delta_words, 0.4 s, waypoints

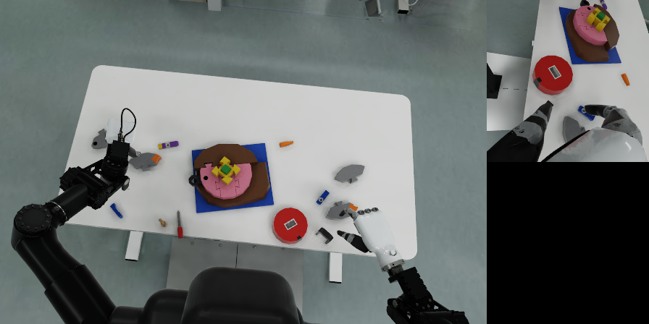R 279 1046 208, -62 72 32, 9 -34 94, 38, tips 15 123 189, 17 179 205, -4 127 155, -24 136 149, -45 144 144. L -328 1142 478, 15 98 16, -27 -11 96, 73, tips -1 89 200, -1 191 212, 23 124 157, 41 135 149, 59 146 140. Camera 1223, 2 94 34, 100 -2 0

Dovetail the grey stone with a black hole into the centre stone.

R right 0 open 3t500500500i500500500 L left 114 down 19 away 31 tipaway 3 ccw 23 close 2t500500500i500500500
